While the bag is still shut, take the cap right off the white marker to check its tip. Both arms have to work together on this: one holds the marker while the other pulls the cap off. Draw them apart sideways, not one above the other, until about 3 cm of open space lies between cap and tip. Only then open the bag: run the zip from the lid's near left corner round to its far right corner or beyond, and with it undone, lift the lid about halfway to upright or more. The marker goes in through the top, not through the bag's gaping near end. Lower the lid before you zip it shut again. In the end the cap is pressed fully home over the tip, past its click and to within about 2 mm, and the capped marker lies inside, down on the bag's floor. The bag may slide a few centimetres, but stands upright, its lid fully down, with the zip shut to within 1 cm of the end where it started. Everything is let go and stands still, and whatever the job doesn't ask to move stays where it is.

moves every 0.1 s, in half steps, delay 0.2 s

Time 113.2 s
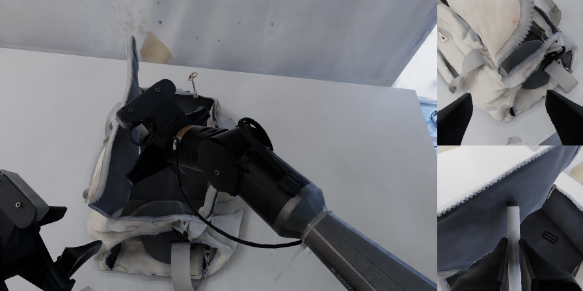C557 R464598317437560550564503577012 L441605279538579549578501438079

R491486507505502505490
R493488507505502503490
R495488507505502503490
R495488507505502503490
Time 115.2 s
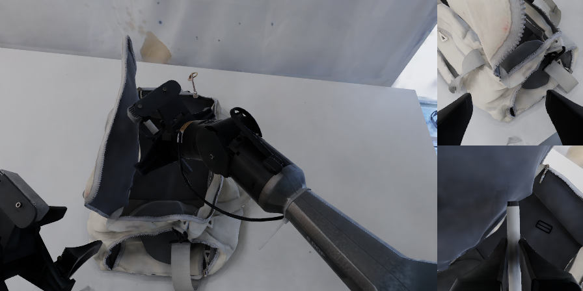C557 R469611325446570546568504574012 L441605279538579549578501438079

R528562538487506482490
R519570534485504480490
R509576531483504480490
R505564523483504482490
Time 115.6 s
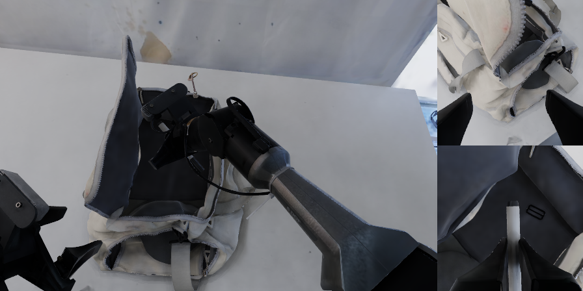C557 R473622331454579540569503573012 L441605279538579549578501438079

R503568520483504480490
R497572519483502480490
R496562515485502482490
R495562509485502484490
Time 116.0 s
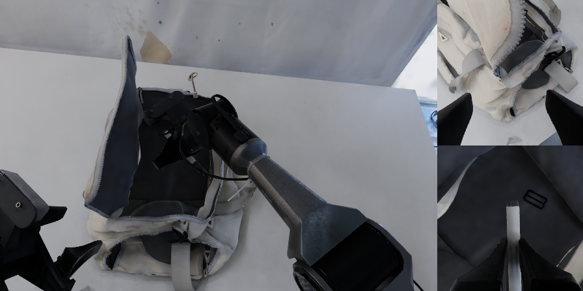C557 R473634335463587532570503572012 L441605279538579549578501438079

R497554507488502486490
R497538505493502491490
R496534503495502493490
R496528503495502493490
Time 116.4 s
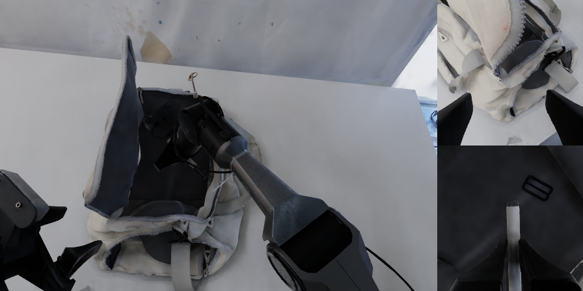C557 R472645336471592525570503571012 L441605279538579549578501438079

R497526505495502493490
R498522502497500494490
R498516500497500496490
R498512502
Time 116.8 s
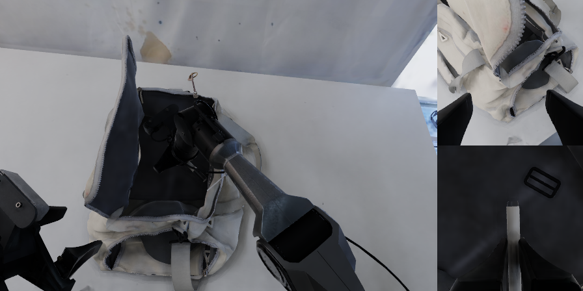C557 R472650336474594521570504571012 L441605279538579549578501438079

R498512502
R498512502
R498514502
R498514502
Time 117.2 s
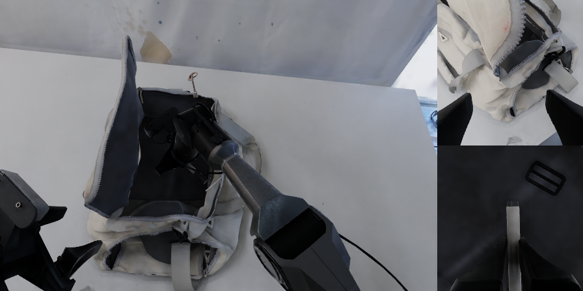C557 R472652336474594520570504571012 L441605279538579549578501438079

R498510502
R496506503
R496502503502502500516
R496502503504502499517
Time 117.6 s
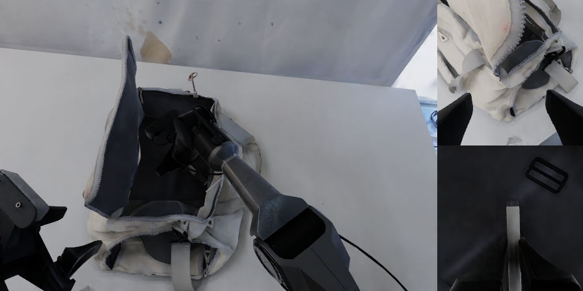C557 R472653336475595520570504571012 L441605279538579549578501438079

R496500503504502499513
R497500505
R499498504
R499498504
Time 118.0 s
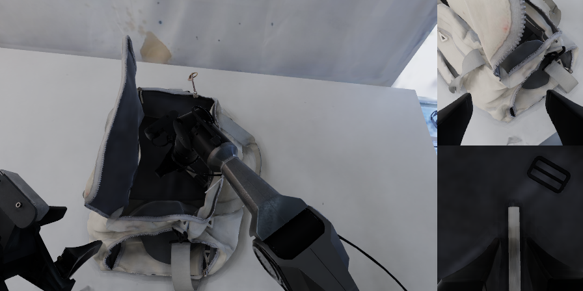C557 R472654336475595520570503571027 L441605279538579549578501438079

R499498504
R499496504
R499496504
R499496504
R499496504
R498496502
